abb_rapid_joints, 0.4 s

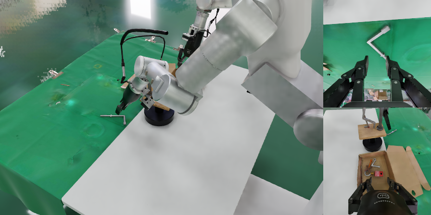R joints 53 48 -137 61 83 -68 4, 379 -272 102, 8 36 -93, 99 -15 3, 65. L joints -51 -18 149 -66 -17 52 43, 525 116 65, 51 -4 -86, 7 100 0, 35. Camera -159 901 1033, 37 -63 -68, -86 -50 0
T_ROB_R: MoveAbsJ [52.7,47.6,-136.8,61.3,83.4,-67.7,4.2], vmax, fine, tool0;
T_ROB_R: g_MoveTo 64.9;
T_ROB_L: MoveAbsJ [-51.2,-17.9,149.4,-66.0,-16.6,51.7,42.8], vmax, fine, tool0;
T_ROB_L: g_MoveTo 34.9;

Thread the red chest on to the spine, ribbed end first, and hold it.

T_ROB_R: MoveAbsJ [53.8,45.2,-138.1,59.1,81.8,-67.3,5.6], vmax, fine, tool0;
T_ROB_R: g_MoveTo 65.8;
